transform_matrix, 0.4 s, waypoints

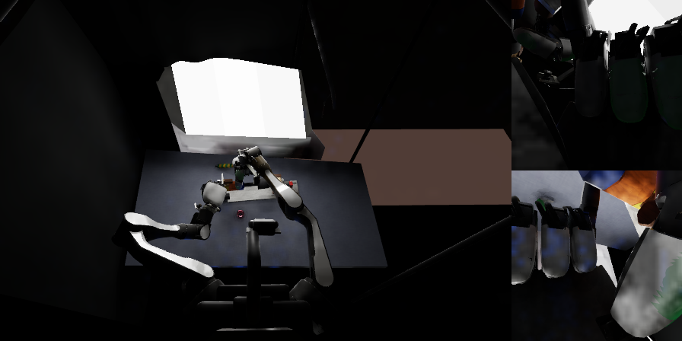R 507 94 114, -55 46 -69, -81 -9 58, 62, tips 27 118 72, 31 31 78, 19 75 5, 35 73 -7, 50 72 -24. L 428 202 154, 49 -31 -81, 79 -23 57, 39, tips 39 -111 66, 38 -46 70, 19 -76 8, 34 -74 -5, 46 -74 -24. Camera -182 24 1294, 54 -1 -84, 0 -100 1
right matrix: -0.207 -0.807 -0.552 0.507 -0.881 -0.092 0.464 0.094 -0.425 0.583 -0.693 0.114; gripper: 0.062; thumb: 0.027 0.118 0.072; index: 0.031 0.031 0.078; middle: 0.019 0.075 0.005; ring: 0.035 0.073 -0.007; little: 0.050 0.072 -0.024
left matrix: 0.364 0.790 0.493 0.428 0.923 -0.234 -0.307 0.202 -0.128 0.566 -0.814 0.154; gripper: 0.039; thumb: 0.039 -0.111 0.066; index: 0.038 -0.046 0.070; middle: 0.019 -0.076 0.008; ring: 0.034 -0.074 -0.005; little: 0.046 -0.074 -0.024

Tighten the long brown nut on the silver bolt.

right matrix: -0.206 -0.832 -0.516 0.523 -0.892 -0.057 0.449 0.077 -0.403 0.552 -0.730 0.114; gripper: 0.068
left matrix: 0.377 0.797 0.472 0.384 0.915 -0.399 -0.056 0.168 0.144 0.453 -0.880 0.145; gripper: 0.050; thumb: 0.039 -0.113 0.066; index: 0.038 -0.044 0.070
